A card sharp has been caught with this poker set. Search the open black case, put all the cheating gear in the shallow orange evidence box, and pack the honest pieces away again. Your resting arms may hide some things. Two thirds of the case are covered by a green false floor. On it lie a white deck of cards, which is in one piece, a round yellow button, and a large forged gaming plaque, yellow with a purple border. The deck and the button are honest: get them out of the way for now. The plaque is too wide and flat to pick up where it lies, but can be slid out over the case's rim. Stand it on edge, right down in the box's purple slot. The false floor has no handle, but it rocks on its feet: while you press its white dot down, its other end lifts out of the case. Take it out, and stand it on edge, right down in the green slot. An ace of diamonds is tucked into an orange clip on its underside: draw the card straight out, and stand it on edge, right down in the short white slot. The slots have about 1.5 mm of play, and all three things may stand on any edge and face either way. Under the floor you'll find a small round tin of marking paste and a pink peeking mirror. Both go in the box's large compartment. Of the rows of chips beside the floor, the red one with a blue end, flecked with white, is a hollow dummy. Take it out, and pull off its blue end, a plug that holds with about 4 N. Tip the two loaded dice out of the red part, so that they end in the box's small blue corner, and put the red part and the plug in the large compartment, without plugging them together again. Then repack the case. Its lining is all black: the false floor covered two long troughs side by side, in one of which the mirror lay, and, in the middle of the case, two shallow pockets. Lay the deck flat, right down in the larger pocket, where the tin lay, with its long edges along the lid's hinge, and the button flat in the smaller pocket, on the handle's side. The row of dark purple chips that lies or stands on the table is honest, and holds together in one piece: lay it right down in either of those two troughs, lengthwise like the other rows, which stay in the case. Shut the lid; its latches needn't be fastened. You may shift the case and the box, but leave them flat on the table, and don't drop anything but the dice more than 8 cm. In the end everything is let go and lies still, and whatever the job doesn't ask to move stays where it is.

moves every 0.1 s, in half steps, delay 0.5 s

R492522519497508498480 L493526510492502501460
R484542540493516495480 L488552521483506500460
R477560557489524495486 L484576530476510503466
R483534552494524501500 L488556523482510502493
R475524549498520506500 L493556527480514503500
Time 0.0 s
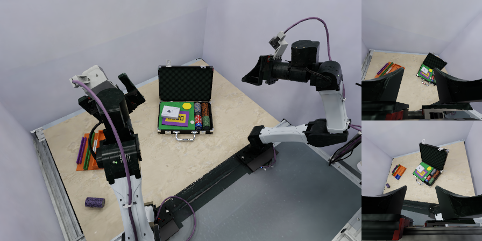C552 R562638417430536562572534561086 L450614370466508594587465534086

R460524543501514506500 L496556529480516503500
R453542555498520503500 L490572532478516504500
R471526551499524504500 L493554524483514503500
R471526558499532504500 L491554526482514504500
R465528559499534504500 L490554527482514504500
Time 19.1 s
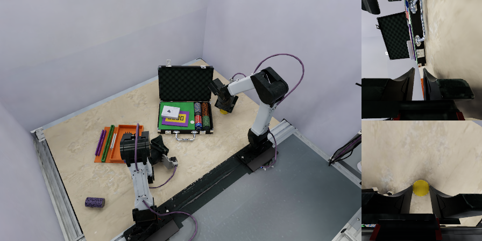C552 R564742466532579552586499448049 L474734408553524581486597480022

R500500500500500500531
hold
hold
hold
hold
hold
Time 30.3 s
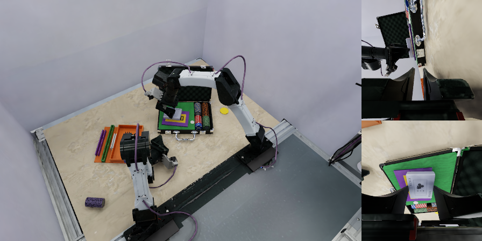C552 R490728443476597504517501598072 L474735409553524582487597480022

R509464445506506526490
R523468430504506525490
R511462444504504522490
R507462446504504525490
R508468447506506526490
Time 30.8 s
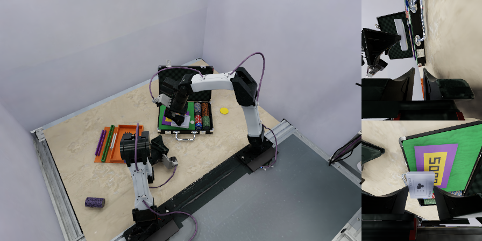C552 R496724430472596504516501599072 L474735409553524582487597480022

R526480433504506525490
R518476444504506522490
R511474447503506524490
R510476448504508525490
R522486435503508524490
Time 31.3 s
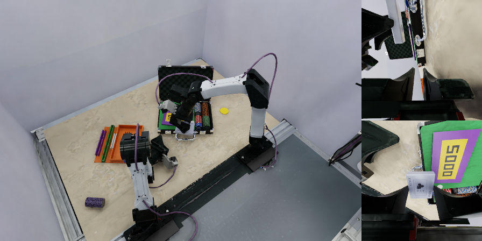C552 R502724418467594503516502599072 L474735409553524582487597480022

R515482444502508521490
R509492450502508518490
R504506456502510514490
R507512463503510510490
R501524474502508501490
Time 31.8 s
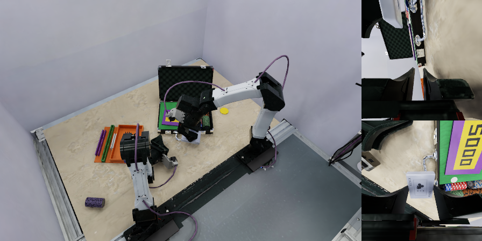C552 R511726404463593503515503599072 L474735409553524582487597480022

R487524494503510500490
R480530503503510495490
R485534504503508492490
R482522502502506497490
R474506501503504502490
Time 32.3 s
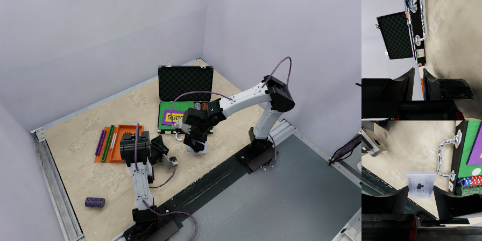C552 R516730394464593503514503599072 L474735409553524582487597480022

R469498502503504507490
R469498502503504507490
R472500502504504505490
R474502501502504504490
R476500503504502505490
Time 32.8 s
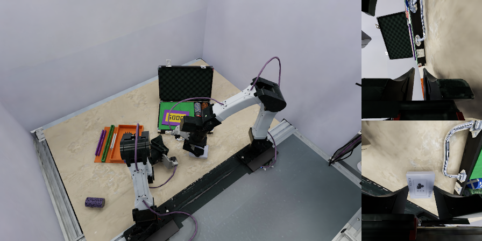C552 R518738394475597504517500599072 L474735409553524582487597480022

R479498502504502505490
R482498502503502507490
R480498503503502507490
R482498502503502507490
R482498502503502507490
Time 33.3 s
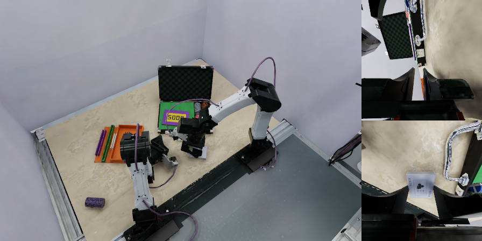C552 R516740394477597504518500598072 L474735409553524582487597480022

R482498502503502507490
R482498502503502507490
R482498502503502507490
R483498503503502507490
R483498503503502507490
R484498501503502507490
R484498501503502507490
R484498501503502507490
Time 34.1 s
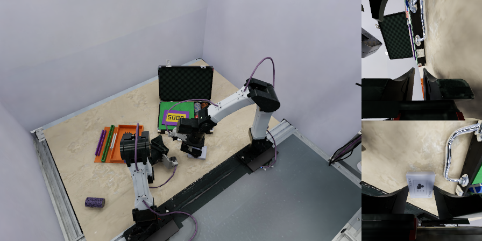C552 R516740394478597504518500598072 L474735409553524582487597480022

R486498502503502507490
R486498502501502506490
R484498501501502506490
R484498501501502506490
R486498502501502506490
R488498504501502506490
R489498502501502506490
R489498502501502506490
R489498502501502506490
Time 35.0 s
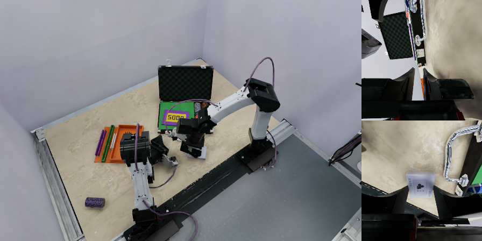C552 R516740394477597505518499598072 L474735409553524582487597480022

R489498502501502506490
R493498503
R504498501
R513500499
R518500498499498494490
R518500498497498493490
R518500498499498494490
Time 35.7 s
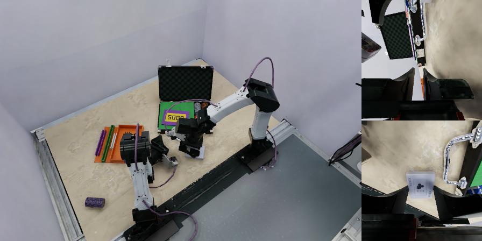C552 R513740394473596506519499598072 L474735409553524582487597480022

R518500498499498494514
R518500498499498494514
R518500498499498494513
R516500499499498494500
R513500499
R507498497
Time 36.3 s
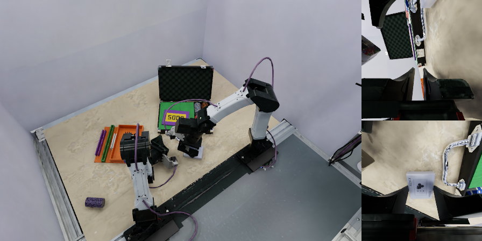C552 R512740395472596507520499598072 L474735409553524582487597480022

R504496498
R498496499
R497496498
R497478498499498509500
R498458499498498516500
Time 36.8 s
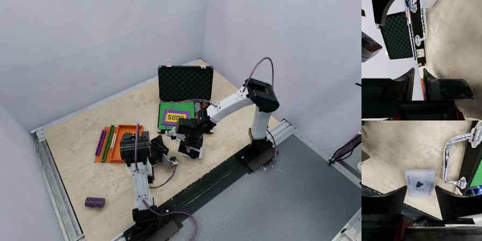C552 R514741395475597507519498598084 L474735409553524582487597480022

R497428505499502529500
R495408511499506539500
R488424533501520530500
R483450552500532520500
R477482574503546507500
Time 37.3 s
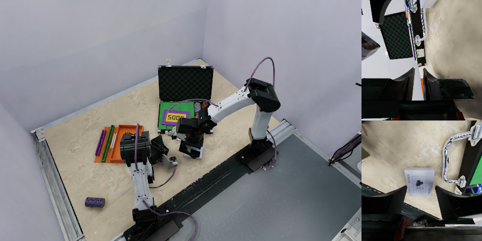C552 R515738395473596506519499598084 L474735409553524582487597480022

R472494584502556501500
R461490585503560502500
R456490589505562503500
R459492591505562503500
R463494594505562503500
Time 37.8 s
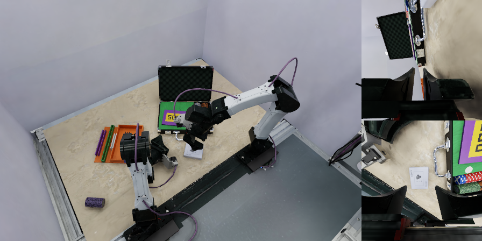C552 R514725399456589509527504596084 L474735409553524582487597480022

R464496595505564503500
R464496595505564503500
R464498595505564503500
R467502594505564503500
R469504596506564502500
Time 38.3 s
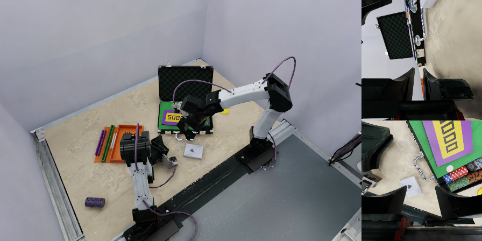C552 R509723414461589523556503583084 L474735409553524582487597480022

R470506597506566502500
R472506598506566502500
R475508597508566503500
R478510597507566500500
R480514597507566500500
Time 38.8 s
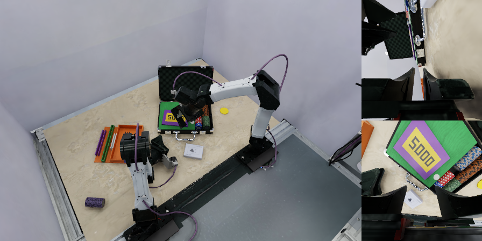C552 R504723428470588536580503560084 L474735409553524582487597480022

R481516592507562500500
R487516584508558499500
R493516571507550497500
R497512552507538497500
R501512547507532497500
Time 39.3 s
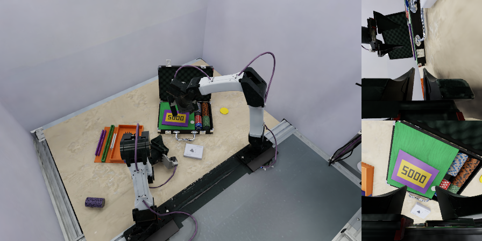C552 R498723443482588544595504529084 L474735409553524582487597480022

R503512544507530497500
R499512546507528497500
R501514547508526496500
R502516546506526495500
R501516543506524495500
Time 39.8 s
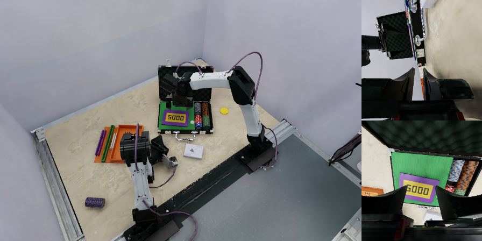C552 R495724453493588548600505507084 L474735409553524582487597480022

R501514543506524495500
R505514538506520495500
R506512533506518495500
R507512527508514496500
R507512527508512496500
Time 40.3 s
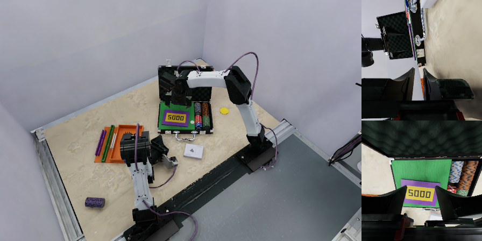C552 R494725457497587548600505496084 L474735409553524582487597480022

R507512525508510496500
R507514525508510496500
R505512523505510496500
R503508517504506498500
R499500509
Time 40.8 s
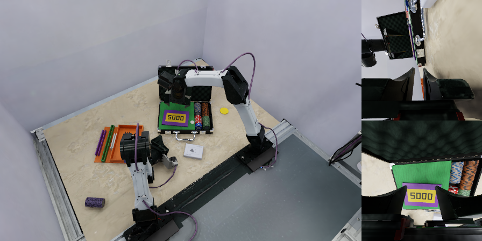C552 R493725458499588548600505492084 L474735409553524582487597480022

R499496502
R497494498
R497494498
R497496498
R497496498
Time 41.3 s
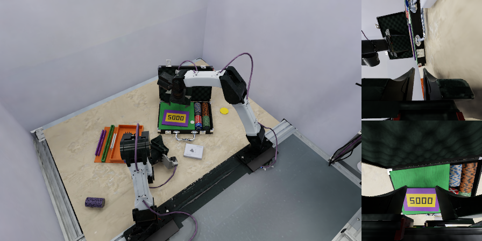C552 R495727462504586551599503487084 L474735409553524582487597480022

R497496498
R497496498
R497496498
R497496498
R497496498
R497508498498498499500
R495520497498498496500
R493534493496496492500
R490546490494494491500
R491544479495490489500
R489536463496486492500
R482522453497482493500
